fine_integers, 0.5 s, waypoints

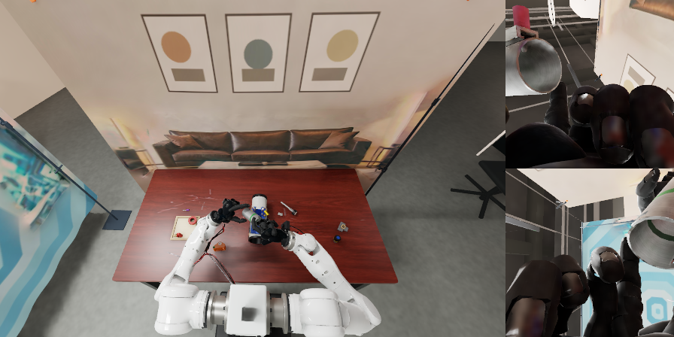R 366 -28 374, 80 50 -33, 8 -63 -77, 45, tips -61 -125 168, -32 -177 166, -30 -151 102, -14 -149 95, -2 -130 70. L 429 37 328, -13 -98 -15, 61 -20 77, 59, tips -46 119 205, -24 185 197, -1 133 118, 2 131 100, 14 126 83. Camera -71 -30 1282, 63 4 -77, 4 -100 -2
36598,-2751,37404,-20245,4098,-10680,4546,-6126,-12530,16755,-3237,-17746,16602,-3021,-15070,10179,-1382,-14913,9514,-249,-13008,6973,42914,3654,32770,16980,4729,-5963,5905,-4630,11941,20479,-2432,18455,19724,-89,13310,11777,227,13132,9969,1424,12589,8323

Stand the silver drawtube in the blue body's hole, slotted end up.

36594,-2749,37411,-20245,4082,-10698,3663,-6133,-12549,16753,-3240,-17750,16603,-3022,-15070,10178,-1383,-14913,9513,-259,-13006,6954,42702,8288,33285,17301,5218,-5938,7532,-5641,11257,20403,-3382,19542,19840,-90,13310,11776,218,13135,9958,1434,12584,8336
